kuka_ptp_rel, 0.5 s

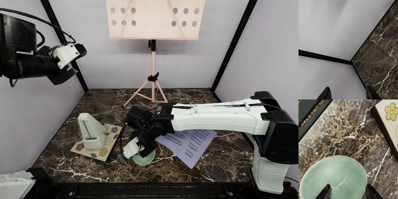R joints 74 115 95 -48 -3 -60, 141 55 106, 5 37 -93, 74 61 28, 47. L joints -30 66 88 -48 -28 45, 318 305 406, 91 0 -40, -34 -52 -78, 44. Camera -86 1 580, 76 1 -65, 0 -100 -1

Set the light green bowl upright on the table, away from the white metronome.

R: PTP_REL {A1 1.36, A2 -13.23, A3 -18.46, A4 5.28, A5 0.60, A6 1.41}
R: GRIP(42.3)
L: GRIP(44.8)
